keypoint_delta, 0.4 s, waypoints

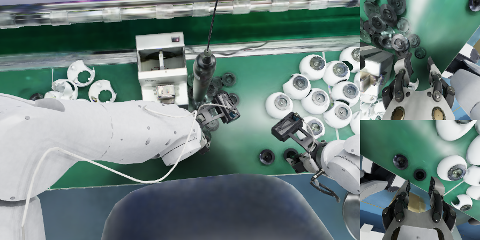R 305 853 94, -14 98 17, 78 1 63, 50. L 59 850 146, 30 94 17, 48 0 -88, 36. Camera 904, 0 98 21, 100 0 0

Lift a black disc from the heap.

R500499501496499499503499504 L508537503502500497497500505
